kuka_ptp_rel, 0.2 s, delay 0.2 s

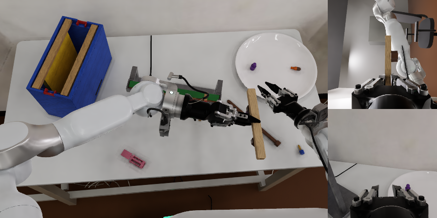R joints -56 41 12 78 49 -5 -23, 603 -322 140, 82 44 -36, 44 -89 -9, 33. L joints -4 -66 63 -79 40 -44 -26, 396 -213 338, -25 -97 0, -1 0 -100, 14. Camera 108 26 1081, 40 -1 -91, -2 -100 0

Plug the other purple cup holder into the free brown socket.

R: PTP_REL {A1 4.56, A2 2.67, A3 -2.19, A4 -4.56, A5 -2.37, A6 -1.62, A7 1.64}
L: GRIP(0.0)
